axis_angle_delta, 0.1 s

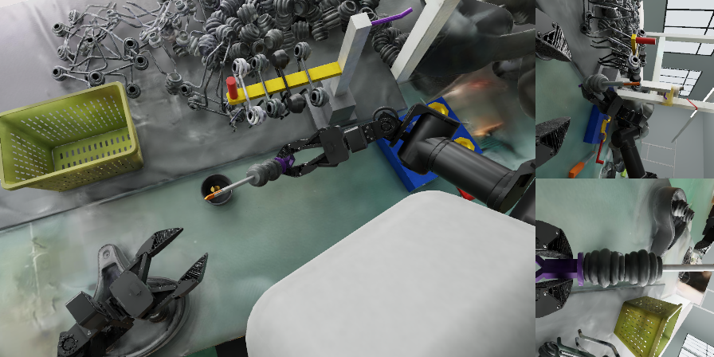R 408 -54 82, 7 91 -41, 94 8 33, 23. L 273 172 192, 48 -87 -11, -86 -49 13, 69. Camera 152 58 894, 27 -9 -96, -30 -95 0

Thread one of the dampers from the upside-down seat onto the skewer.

right position: 0.0 0.0 0.0; gripper: 0.0
left position: -1.7 3.0 -1.3; rotation: 0.83 0.41 -0.39 5.2; gripper: 7.0
